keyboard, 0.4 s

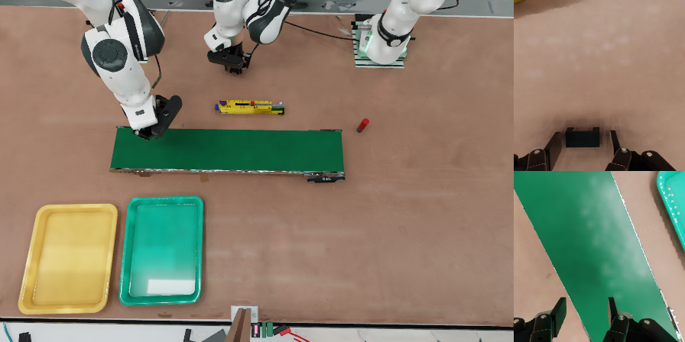R -298 873 429, 0 100 0, -44 0 -90, 50. L -78 1022 766, 0 100 0, -97 0 23, 57. Camera 1036, 1 95 32, 100 -1 0

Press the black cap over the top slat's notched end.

R> f1 x1 L> d1
